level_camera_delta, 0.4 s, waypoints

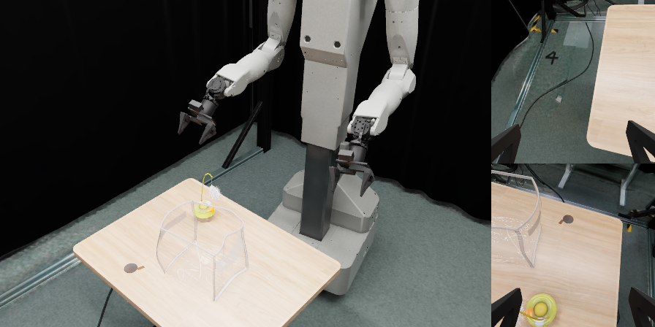R -200 941 1550, -47 60 -65, -86 -16 48, 89. L 325 969 1263, -28 64 -72, -86 17 48, 89. Base. Camera 1300, 0 56 83, 100 0 0

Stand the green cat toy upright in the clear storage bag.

R500500500500500500500 L500500500500500500499 B520500510
